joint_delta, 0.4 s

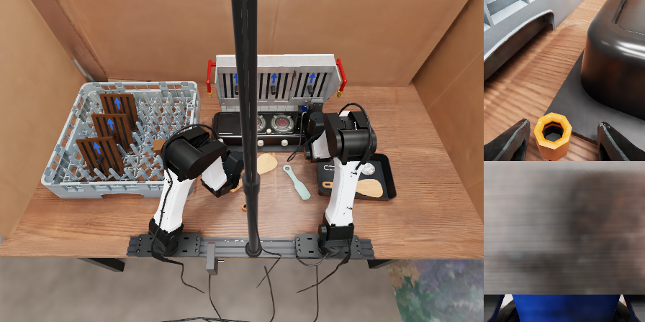R joints 3 122 45 63 3 1, 513 -229 102, 98 1 -19, 1 -100 0, 44. L joints -42 121 33 49 -57 -35, 357 124 23, 86 35 -36, 39 -92 3, 44. Camera -196 12 880, 52 1 -86, 1 -100 -1

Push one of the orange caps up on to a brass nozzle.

R499508509504495498486 L500517495501501500499
